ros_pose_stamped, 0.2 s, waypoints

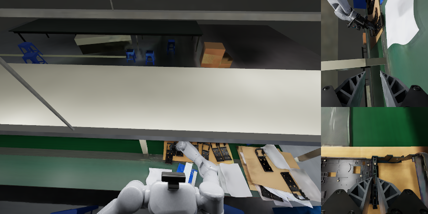R 455 -33 28, 14 45 -88, 99 -12 9, 6. L 98 276 137, 89 -40 -21, -19 9 -98, 24. Camera -58 56 1340, 65 2 -76, 4 -100 0
right_pose: {position: {x: 0.4548, y: -0.0334, z: 0.0276}, orientation: {x: -0.719, y: -0.650, z: -0.210, w: 0.126}}
right_gripper: {position: 0.0065}
left_pose: {position: {x: 0.0982, y: 0.2758, z: 0.1368}, orientation: {x: -0.421, y: 0.653, z: -0.527, w: 0.345}}
left_gripper: {position: 0.0237}

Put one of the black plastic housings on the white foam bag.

right_pose: {position: {x: 0.4398, y: -0.0334, z: 0.0660}, orientation: {x: -0.721, y: -0.648, z: -0.206, w: 0.134}}
right_gripper: {position: 0.0000}
left_pose: {position: {x: 0.0981, y: 0.2757, z: 0.1367}, orientation: {x: -0.420, y: 0.653, z: -0.527, w: 0.345}}
left_gripper: {position: 0.0243}
